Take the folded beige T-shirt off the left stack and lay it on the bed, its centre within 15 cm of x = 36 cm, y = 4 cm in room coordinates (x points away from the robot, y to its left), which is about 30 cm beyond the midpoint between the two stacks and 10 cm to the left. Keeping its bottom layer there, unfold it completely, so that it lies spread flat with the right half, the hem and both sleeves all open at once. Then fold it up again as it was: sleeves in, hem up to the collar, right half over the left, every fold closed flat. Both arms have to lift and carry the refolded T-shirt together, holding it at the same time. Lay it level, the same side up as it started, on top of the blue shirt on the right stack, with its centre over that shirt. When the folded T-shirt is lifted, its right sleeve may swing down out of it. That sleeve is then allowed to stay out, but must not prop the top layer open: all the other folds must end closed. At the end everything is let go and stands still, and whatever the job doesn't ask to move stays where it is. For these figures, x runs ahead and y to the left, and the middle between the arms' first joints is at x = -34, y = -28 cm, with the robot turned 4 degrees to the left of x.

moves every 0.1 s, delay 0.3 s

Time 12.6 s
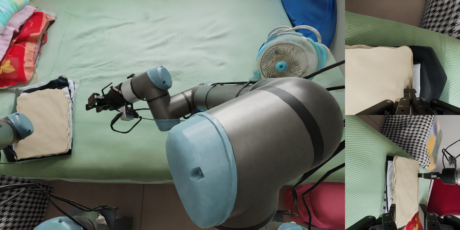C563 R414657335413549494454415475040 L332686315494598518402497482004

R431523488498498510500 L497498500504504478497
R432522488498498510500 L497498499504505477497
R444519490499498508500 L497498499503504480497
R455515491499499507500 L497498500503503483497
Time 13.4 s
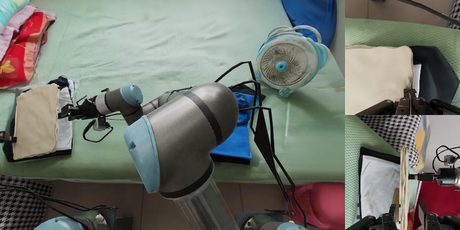C563 R386666331407536491467409476040 L330686315527593523405530489004

R497501498
R498500498
hold
hold
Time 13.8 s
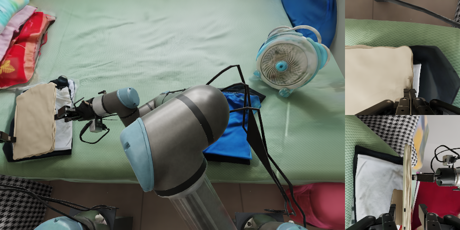C563 R383667331406533491470408476040 L330686315531592524406534491004

hold
hold
R496501500
R490502499500500498500
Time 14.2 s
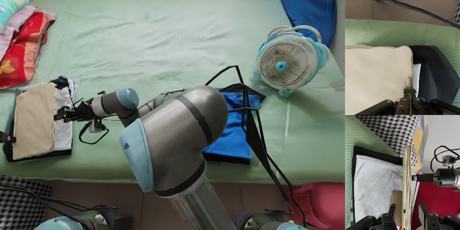C563 R383667330406533491470408476040 L330686315531592524406534491004

R482504498
R475507498
R471509498501501498492
R468511498501501499492
R471511498500501499489
R474510498
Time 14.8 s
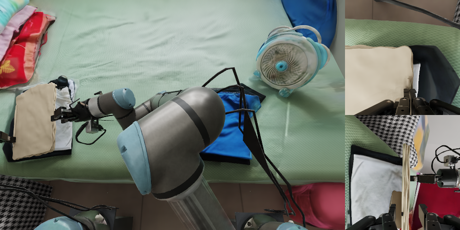C563 R379668330407534490469408476040 L330686315531592524406534491004

R482507499500500500466
R489505499500500500467
R494503500500500500470
R498502500500500500470
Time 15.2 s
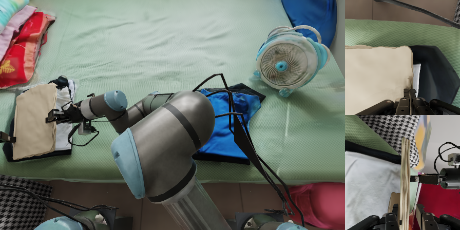C563 R371670329407535491468408476030 L330686315531592524406534491004

R499501500500500500485
R500501500500500500490
R500501500500500500491
R500501500500500500491
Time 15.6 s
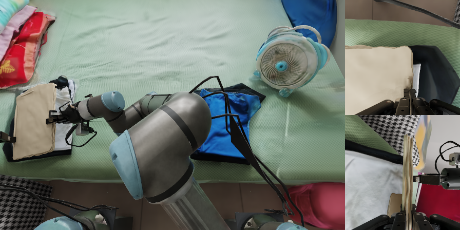C563 R370671329407535491468408476009 L330686315531592524406534491004

R501495501 L502494502
R503489503 L504488503
R508472507 L509471507
R513456511 L514456512
R518441515 L518441516
R521431518 L521431519
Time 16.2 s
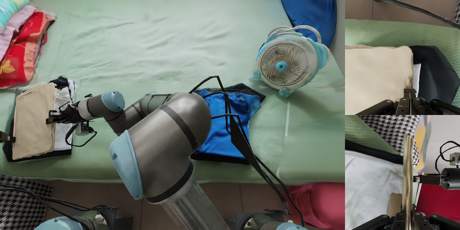C563 R370669329407535491468408476009 L330684315531592524406534491004

R525429521 L526429522
R529431523 L529430525499500499497
R535441528499501500491 L535440530499501499497
R541450532 L541449534
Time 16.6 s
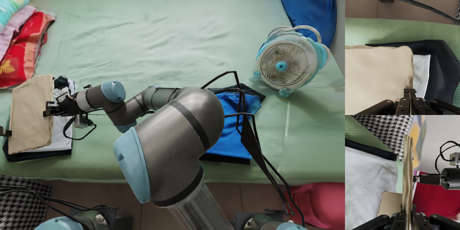C563 R374658332407535491468408476009 L334672318531592524406534491004

R549465538498502500491 L548464541498502500497
R555477543497503500491 L554476546498503500497
R562490547496504500491 L561488552497503500497
R566499551496504501491 L565497556496504500497
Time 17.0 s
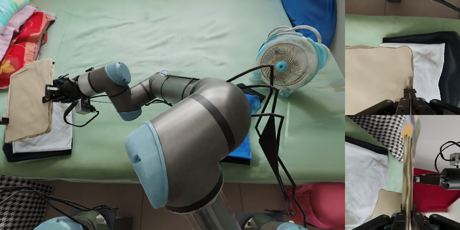C563 R383642340407535491468408477008 L343656326532592523407534491004

R569505553496504501491 L568503558496504500497
R571509555496504501491 L570507560496504500497
R572511555496504500491 L571510561496504500497
R573512556496504500491 L572510561496504500497
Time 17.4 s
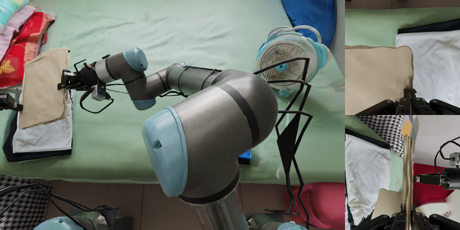C563 R396640350407535493467408480008 L355654336532593520406534492004

R573512556496504500491 L572511561496504501497
R573512556496504500491 L572511562496504501497
R573512556496504501491 L572511562496504501497
R573512556496504501491 L572511562496505500497
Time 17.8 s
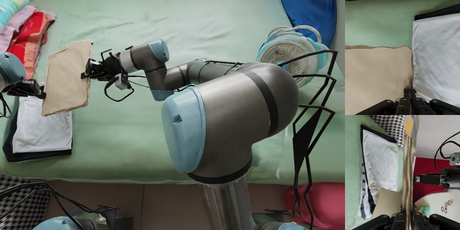C563 R415642365406534495467407485009 L374656352532593515406533494003

R573512556496504501491 L572511562496505500497
R573511556496504501491 L572511562496505500497
R571512556496504500491 L570512561496504500497
R568514555496504500491 L568513559496504500497
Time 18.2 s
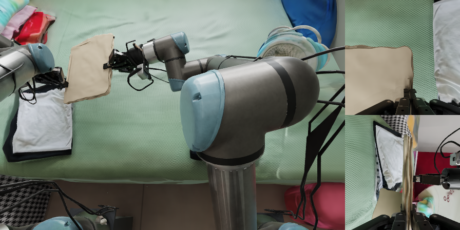C563 R430645377406534497467406488009 L389658365532594511406533496003

R557517551496504500491 L557516555497503500497
R546519547497504500491 L546520550497503500497
R528524540497503499491 L528525543497503499497
R512528534498503499491 L513530537498502499497
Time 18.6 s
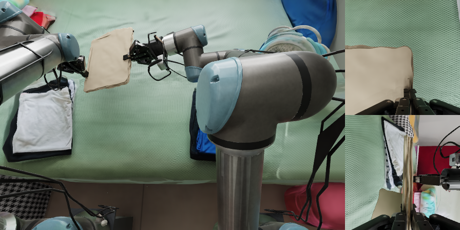C563 R448648392406534499466406493008 L407661381532594506405533499003

R491534526 L493537528498502498497
R475538520499501498491 L477542522499501498497
R465541515 L467545516499501497497
R459543510499500497491 L460548511500500497497
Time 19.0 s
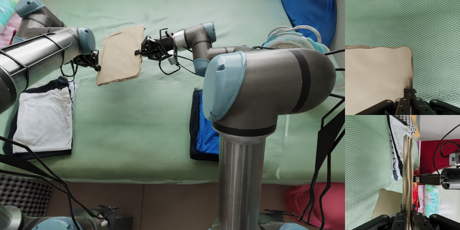C563 R454654401406534501466406496008 L413667391533594504406533500003

R461544507500500497491 L463550508500500496497
R465545504500500496491 L467551505500500496497
R472544502500500496491 L473549503500500496497
R477542501500500496491 L479547502500500496497
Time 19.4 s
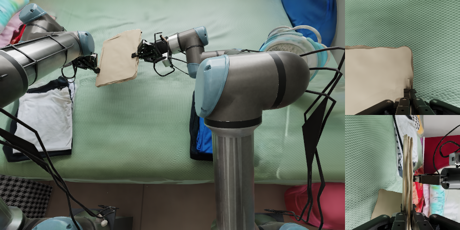C563 R448663405407536501464407497008 L406676395535594503406535500003

R484538500 L486541501
R489534500 L491536501
R494527500 L495529501
R497522500 L497523501
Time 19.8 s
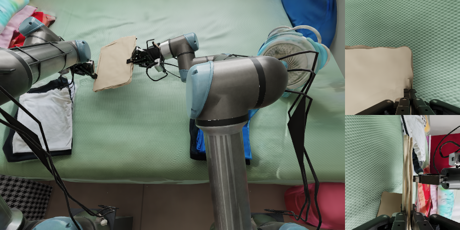C563 R440673405408538501462408497008 L399688395538593503407538500003

R498515500 L499516500
R499510500 L499511500
R499506500 L500507500
R499503500 L500504500
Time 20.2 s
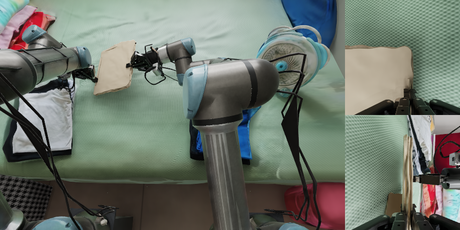C563 R439680405408540501460408497008 L397695396539592503408539500003

R499502500 L500503500
L500503500
L500502500
L500502500
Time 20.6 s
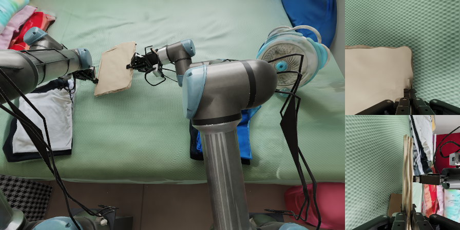C563 R438681406408540501460408497008 L397696396539592503408539500003

R499500499500500500514 L500502500
R499499499500500500509 L500502500
R507496499500500500516 L500502500
R516492499500500500516 L500502500
R530486499500501499508 L500502500
R543479500500502499507 L500502500
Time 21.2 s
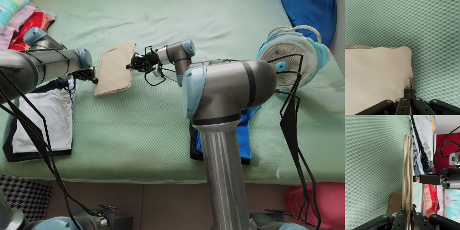C563 R438681405408540501460408497017 L397696396539592503408539500003

R557473496500504495500 L500501500500500504497
R568468493500505492500 L501500500499500507497
R579463489500508487500 L502499500499500513497
R588458485500509483500 L503498500498500518497
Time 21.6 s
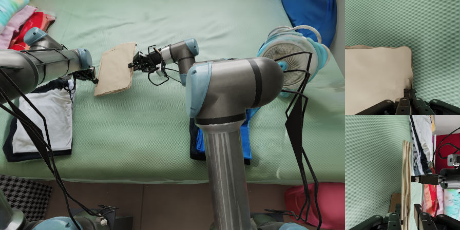C563 R445679405409541501459409497024 L397697396539592503408539500003

R594455482500511480500 L503495501499500522497
R597453480499512478500 L503495501498500524497
R599452479499512477500 L502494501499500524497
R600452479499513477500 L502494501499500524497
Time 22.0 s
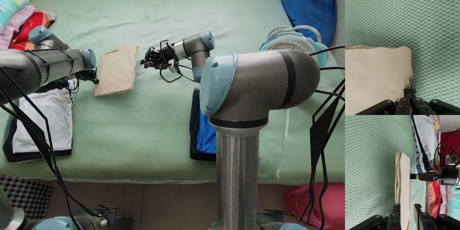C563 R464670402414550507449414500025 L398697396528596501404528500003

R601452478499513477500 L502494500499500520497
R601452478500513477500 L502495500499500516497
R601452478500513477500 L501495500499500511497
R601452478500512477500 L501496500500500506497
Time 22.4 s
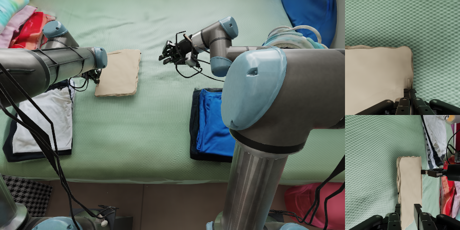C563 R484660399424564514436423506025 L398697396511599500401511500003

R601451478499513477500 L500496500500500503497
R601451478499513477500 L500497500
R601451477499513477500 L500497500
R601451477499513477500 L500497500
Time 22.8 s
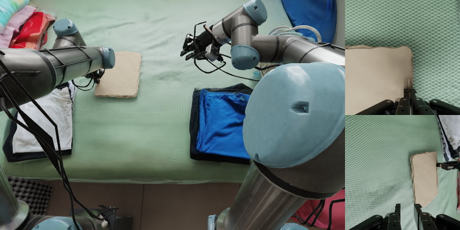C563 R508649394440577521424437513025 L399696396501600499400501500003

R601451477499513477500 L500498500
R601450477499513477500
R598451479500512477500
R595452479500512478500
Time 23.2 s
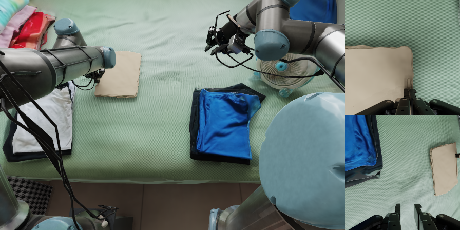C563 R535636388460588526414455524025 L399696396500600499400500500003

R578460483500510482500
R562468486500508486500
R541478490500505491500
R526486494500503494500
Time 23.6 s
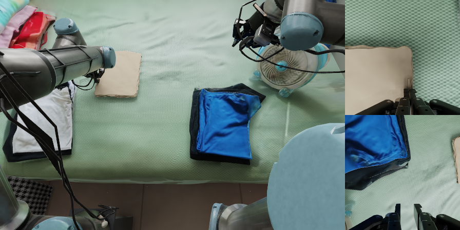C563 R555627384478593528410469531025 L399695396500600499400500500003

R514492496500502497500
R508495498
R505497499
R503497499
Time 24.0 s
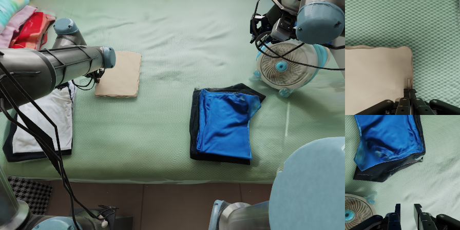C563 R567621382488595529409478536025 L399695396500600499400500500003

R502498500
R501498500
hold
hold
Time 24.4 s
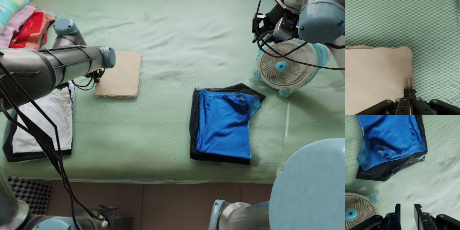C563 R567620381489595529409478536025 L399695396500600500400500500003

L500502500
L500503500
L500503500
L500503500
L500503500
L500503500
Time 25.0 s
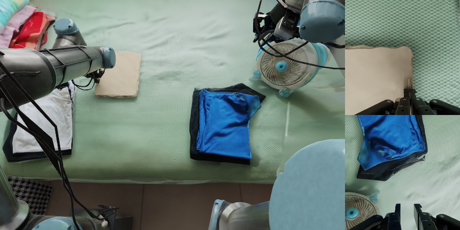C563 R568620381489595529410478537025 L399696396500600500400500500003

L500503499
L500503499
L500503499
L500504499
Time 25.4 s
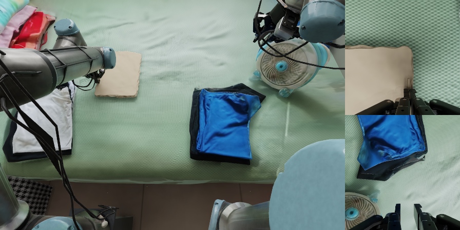C563 R568620381489595529410478537025 L399697396500600500400500500003

L500504499
L500504499
L500504499
L500504499
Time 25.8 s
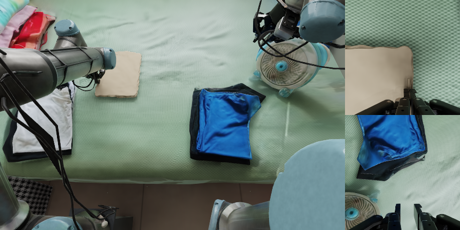C563 R568620381489595529410478537025 L399697396500600500400500500003

L500500500
hold
hold
L500498499
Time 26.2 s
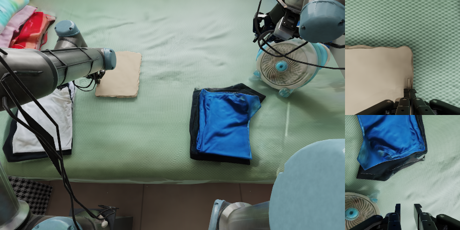C563 R568620381489595529410478537025 L399698396500600500400500500003

L500498499
L500491500500500504497
L501485500500500508497
L503468500501500517497
L506453501501500524497
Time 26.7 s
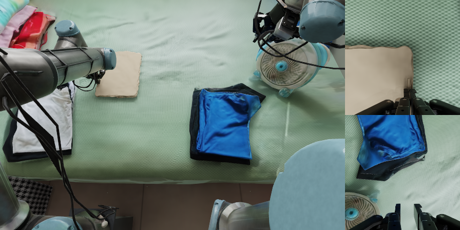C563 R568620381489595529410478537025 L399698396500600499400500500003

L511442500502500531497
L515436500502500535497
L520433500502500537497
L525432501502501538497
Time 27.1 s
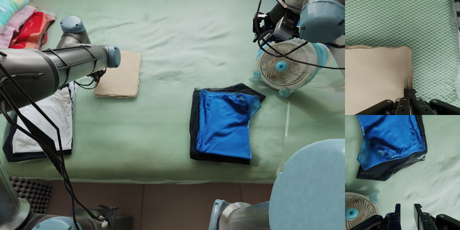C563 R568620381489595529410478537025 L399690396485599499401485500003

L531433501502501539497
L536434502502501539497
L541438501502501539497
L545441501502501539497
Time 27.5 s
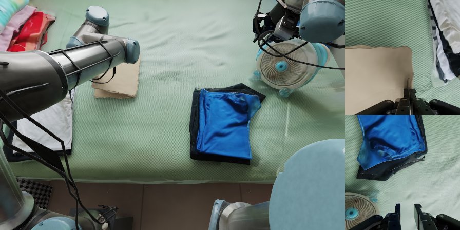C563 R568620381489595529410478537025 L404676395456590499410456500003

L550446501502501539497
L553452501502501540497
L557458501502501540497
L560462501502502540497
